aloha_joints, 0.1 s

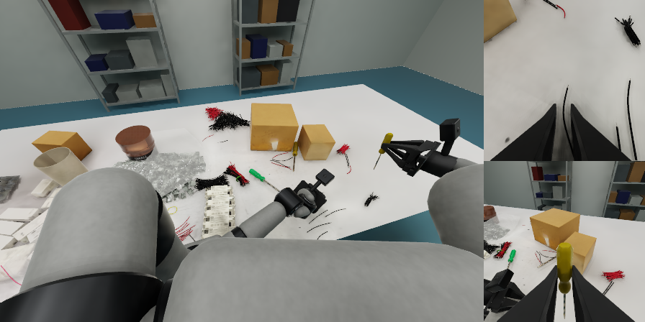R joints -10 115 -46 -117 86 -49 -37, 449 -365 244, 80 58 -17, 58 -81 -1, 17. L joints 5 2 -54 -101 -5 43 -3, 422 -226 12, 46 -66 -59, -82 -57 0, 17. Torso joints 613. Base. Camera 61 58 573, 69 1 -73, 2 -100 1
[0.084, 0.037, -0.947, -1.757, -0.093, 0.752, -0.044, 0.19, -0.176, 2.013, -0.809, -2.037, 1.501, -0.848, -0.650, 0.19, 0.613, 0.000, 0.000, 0.000]

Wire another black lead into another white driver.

[0.084, 0.033, -0.948, -1.748, -0.094, 0.752, -0.044, 0.20, -0.176, 2.013, -0.809, -2.037, 1.501, -0.848, -0.650, 0.00, 0.613, 0.000, 0.000, 0.000]
